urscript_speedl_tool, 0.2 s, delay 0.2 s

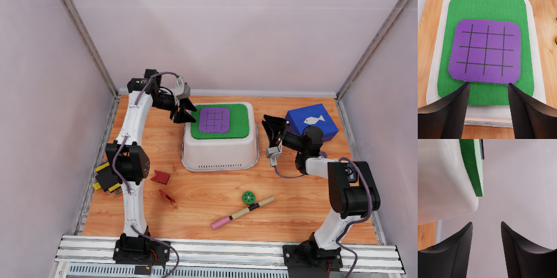R 211 779 539, -88 0 48, 0 -100 0, 36. L -69 742 550, 93 36 0, 0 1 -100, 48. Camera 970, -1 86 51, 100 1 0

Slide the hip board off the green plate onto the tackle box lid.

speedl(in_tool([-0.003, 0.001, 0.002, 0.00, 0.00, 0.00]), a=5) # right
rq_move(150) # right
speedl(in_tool([-0.027, 0.000, 0.010, 0.00, -0.01, -0.02]), a=5) # left
rq_move(113) # left
